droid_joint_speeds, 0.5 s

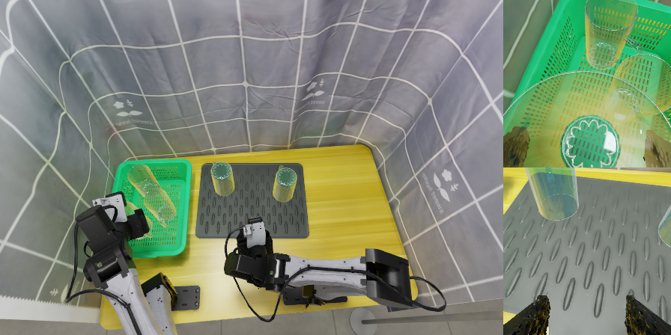R joints 79 63 28 -24 52 54, 177 -37 110, 84 15 -53, 16 -99 -3, 51. L joints 31 39 50 -57 11 10, 198 312 215, 68 19 -71, 27 -96 0, 75. Camera -92 -31 992, 49 -2 -87, -4 -100 0

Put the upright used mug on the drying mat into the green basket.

[0.00, 0.00, 0.00, 0.00, 0.00, 0.00, 0.46, -0.03, -0.24, -0.61, 0.40, -0.04, 0.01, 0.53]
